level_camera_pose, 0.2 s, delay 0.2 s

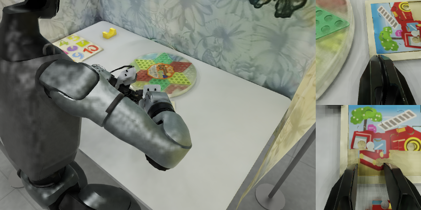R -15 565 519, 1 82 57, 100 0 -3, 28. L -55 565 604, 82 56 -9, -11 1 -99, 0. Camera 579, 0 70 72, 100 0 0
R496641380501582557600500497028 L486641401582556491489501401000

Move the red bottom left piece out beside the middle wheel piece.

R496640380501583556600501497023 L485643401581558491489500401000
